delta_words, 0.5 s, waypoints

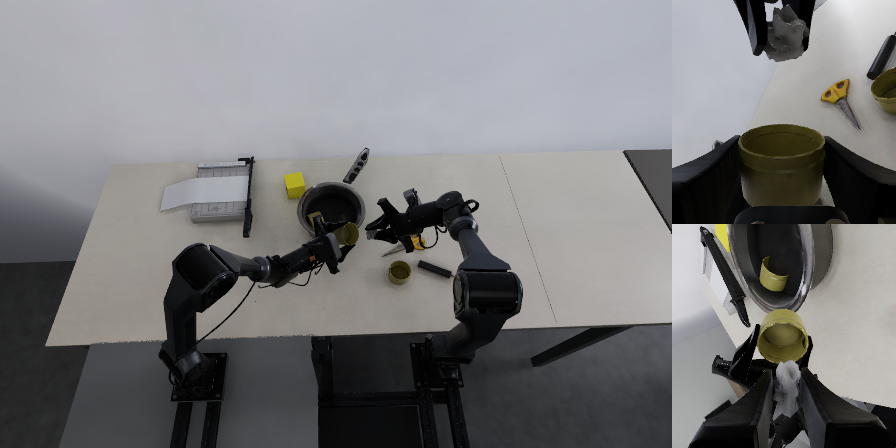R 98 827 496, -76 62 18, 51 75 -43, 22. L 29 878 514, 77 24 59, 28 70 -66, 61. Camera 1031, 0 85 53, 100 0 0

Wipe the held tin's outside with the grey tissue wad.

R left 14 down 8 away 5 tipnear 2 cw 1 tipleft 2 close 22 L right 0 close 40
